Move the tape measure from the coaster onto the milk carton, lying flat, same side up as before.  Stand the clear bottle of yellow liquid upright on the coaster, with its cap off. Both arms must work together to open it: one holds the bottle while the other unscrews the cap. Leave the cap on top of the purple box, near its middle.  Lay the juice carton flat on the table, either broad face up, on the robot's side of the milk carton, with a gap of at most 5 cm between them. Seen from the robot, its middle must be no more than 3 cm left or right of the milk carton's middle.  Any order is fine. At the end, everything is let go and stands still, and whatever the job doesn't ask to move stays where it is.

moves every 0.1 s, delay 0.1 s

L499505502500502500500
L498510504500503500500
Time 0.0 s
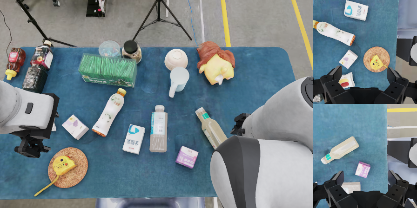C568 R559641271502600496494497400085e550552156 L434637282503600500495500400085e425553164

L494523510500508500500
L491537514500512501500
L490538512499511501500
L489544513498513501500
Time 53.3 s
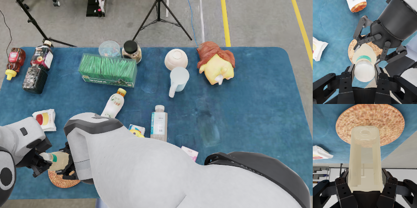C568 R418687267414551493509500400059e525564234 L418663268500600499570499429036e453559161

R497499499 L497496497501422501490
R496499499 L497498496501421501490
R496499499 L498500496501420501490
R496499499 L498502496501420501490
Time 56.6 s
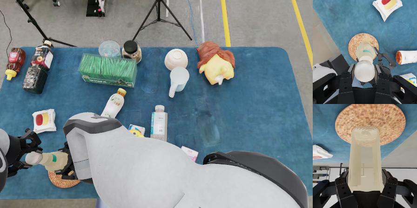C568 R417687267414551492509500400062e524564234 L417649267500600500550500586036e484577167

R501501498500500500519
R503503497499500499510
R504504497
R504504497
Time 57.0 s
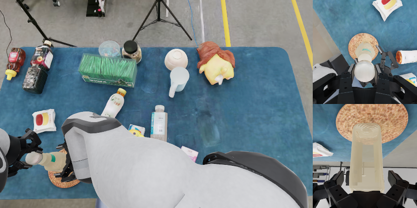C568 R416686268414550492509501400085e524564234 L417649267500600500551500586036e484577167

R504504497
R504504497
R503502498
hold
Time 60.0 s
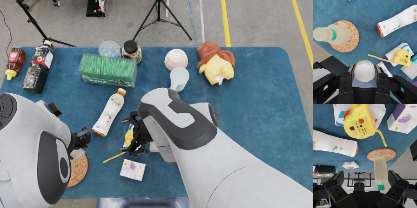C568 R476673288422563499502501400085e545548211 L448650271498600500580501560036e477579155

R540488509498500497500 L550504504499514498490
R531489506 L541504503499511498490
R533488506498500498500 L542505504499511498490
R535489507498500497500 L544506504498512497490
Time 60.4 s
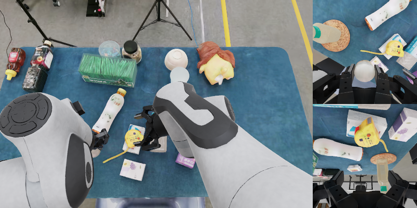C568 R487671292425566500500501400085e547547209 L459650272498600501587502549036e475579153

R539488509498500496500 L549508505498514497490
R530488507 L541507505499511498490
R531487510498500498500 L541511505499511498490
R533487512498500498500 L543515504499512497490
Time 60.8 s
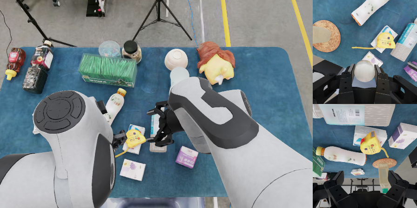C568 R498669295427569501499501400085e549547207 L470651273497600500593502537036e474577153

R538487515498500497500 L547519504499513497490
R530488512 L538516503499510497490
R531488513498500498500 L539519502499510497490
R533488513498500498500 L540522502499511497490
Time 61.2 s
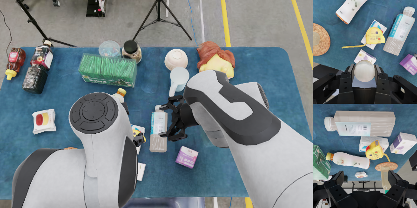C568 R509667300430571503497501400085e550547207 L481655274497600500597502526036e473575155

R538488515498500497500 L545526501499513497490
R530489512 L536522500499510498490
R532490513498500498500 L537523500499510498490
R534491514497500497500 L538524501499510497490
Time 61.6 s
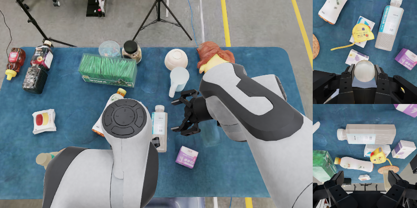C568 R519665304432573504495501400085e552547207 L491660274497600501599503514036e473573157

R539491516497500497500 L543527502498512497490
R530492514497500498500 L534523502498509497490
R532493515497500498500 L535523503498509498490
R534495517497499497500 L537524503498510497490
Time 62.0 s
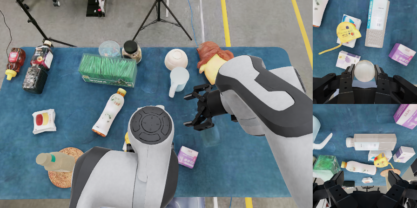C568 R530662307435576506494502400085e554547207 L501666273497600501600503502036e474572160

R539495519497499497500 L543528503498511497490
R531496516497500498500 L535524502498508497490
R534496517496500498500 L535524502497509498490
R536496517496500498500 L537525502497510498490
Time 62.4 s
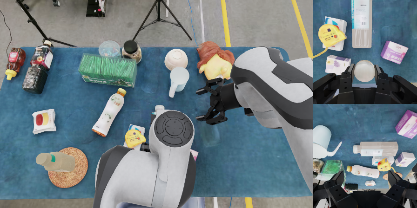C568 R540660312438578507492503400085e556547209 L511671273498600502600503491036e477572164

R541495519496500497500 L541528502497512498490
R532496516497500498500 L534524502498508497490
R532497515497500498500 L534527502498509497490
R531497515496499497500 L535529502498510498490
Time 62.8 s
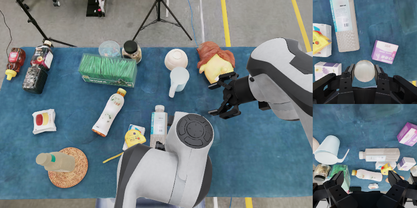C568 R551659316440580508491503400085e558548212 L521677273498600502598503479036e481573168

R533497515496499497500 L537532501497510498490
R528497514496499498500 L535537501497509498490
R522498511496499499500 L529538501497507498490
R516500508496499499500 L521537502498505499490
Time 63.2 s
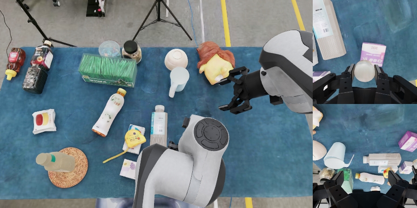C568 R559657319442581508490503401085e560549215 L531683273499600501595502468036e485575172

R510501506496499499500 L513531503498503499490
R506501504497499499500 L506529504
R504501502497499500500 L502528505
R504501501497499500500e503503507 L500525505e512511508
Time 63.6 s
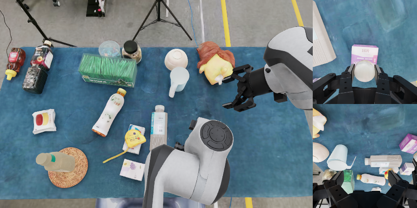C568 R562657321443582508490503401085e561550216 L536689273500600500593500464036e488577175

R503501501497499500500 L499525504
R503501501497499500500 L499524503
R503501502497499500500e502503507 L499521502e508506509
R502501502 L500520502
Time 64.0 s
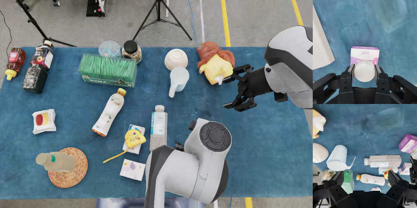C568 R562657321443582507490502400085e561550217 L536692273500600501593501463036e489578177

R501501502 L500520501
L499520500
R498500500 L499521500
R497499499e499499499 L499519500e506504510
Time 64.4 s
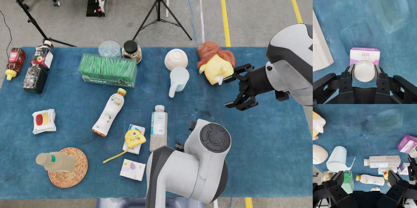C568 R563658321443582505491500400085e562551218 L536695274499600501593501463036e490578178

R498499499 L499519500
L499516500
L499514499
L499512499
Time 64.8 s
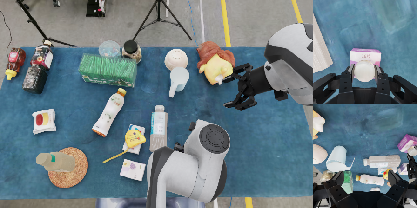C568 R563658322443582505491500400085e562551219 L536696274499600502593502463036e491579179

L499512498
L499510499
L500507499
L500503500
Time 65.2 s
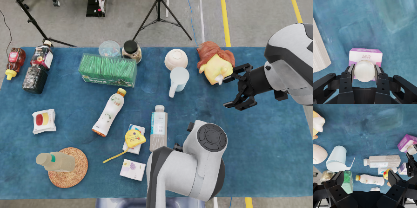C568 R563658322443582505491500400085e562551219 L536699274499600500593500464036e491579180

hold
hold
hold
hold
hold
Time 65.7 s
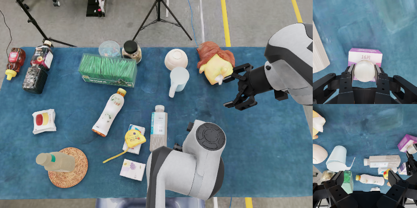C568 R563658322443582505491500400085e562551218 L536699274500600499594499465036e492579181

hold
hold
hold
L499500500501500501534
L499500500501500501534
